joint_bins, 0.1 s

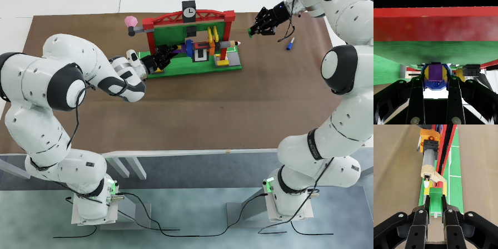R joints -25 14 21 -105 45 105 -122, 596 -275 213, -6 75 -66, 98 16 9, 17. L joints -12 7 -14 -142 -142 117 73, 537 62 166, 57 -82 -3, 1 -3 100, 34. Camera -249 16 1089, 42 0 -91, -2 -100 -1

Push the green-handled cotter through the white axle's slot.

127 130 130 125 139 122 128 1 128 128 128 128 128 128 128 0
